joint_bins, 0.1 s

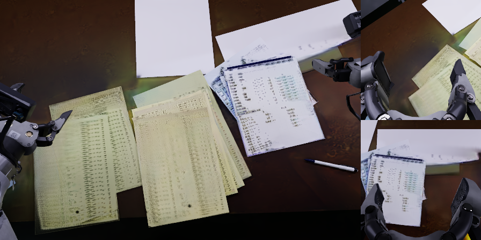R joints -55 -55 91 -102 -47 -7 79, 553 -334 202, 71 21 -67, 28 -96 0, 106. L joints 83 -82 -109 -126 67 -41 -60, 471 271 211, 86 -33 -40, -45 -85 -26, 90. Camera 246 11 834, 27 -1 -96, -4 -100 0

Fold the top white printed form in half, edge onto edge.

131 135 118 131 134 136 128 189 125 139 148 129 139 129 132 126
